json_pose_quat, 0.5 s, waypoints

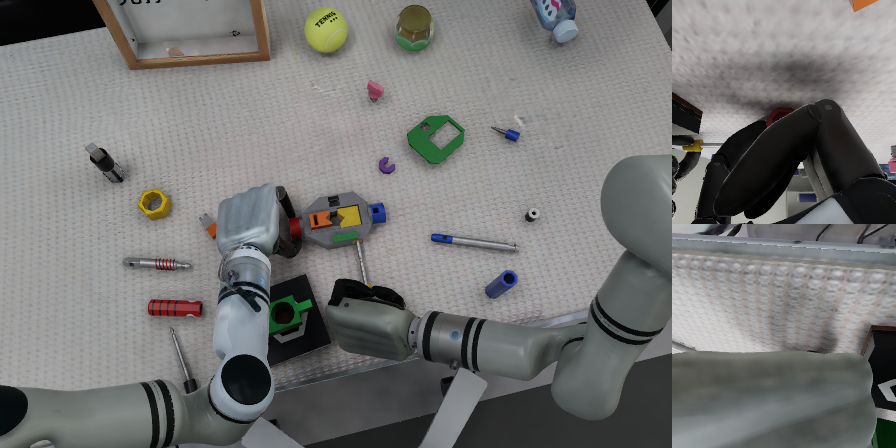R 301 -19 12, 49 -24 -84, 2 97 -26, 13, tips -14 99 104, -32 113 131, -29 87 77, -41 86 60, -60 81 54. L 411 61 15, 0 -70 -71, 100 -1 1, 28, tips 17 94 112, 42 117 138, 36 84 80, 49 85 63, 64 81 53. Camera 154 62 770, 31 -8 -95, -22 -98 0
{"right": {"position": [0.301, -0.019, 0.012], "rotation": [0.253, -0.024, 0.959, -0.130], "gripper": 0.013, "thumb": [-0.014, 0.099, 0.104], "index": [-0.032, 0.113, 0.131], "middle": [-0.029, 0.087, 0.077], "ring": [-0.041, 0.086, 0.060], "little": [-0.060, 0.081, 0.054]}, "left": {"position": [0.411, 0.061, 0.015], "rotation": [0.270, 0.657, 0.651, -0.268], "gripper": 0.028, "thumb": [0.017, 0.094, 0.112], "index": [0.042, 0.117, 0.138], "middle": [0.036, 0.084, 0.080], "ring": [0.049, 0.085, 0.063], "little": [0.064, 0.081, 0.053]}}

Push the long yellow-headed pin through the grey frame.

{"right": {"position": [0.328, -0.020, 0.012], "rotation": [0.254, -0.025, 0.958, -0.130], "gripper": 0.000, "thumb": [-0.014, 0.099, 0.105]}, "left": {"position": [0.411, 0.060, 0.015], "rotation": [0.270, 0.657, 0.651, -0.269], "gripper": 0.000, "index": [0.041, 0.116, 0.138]}}
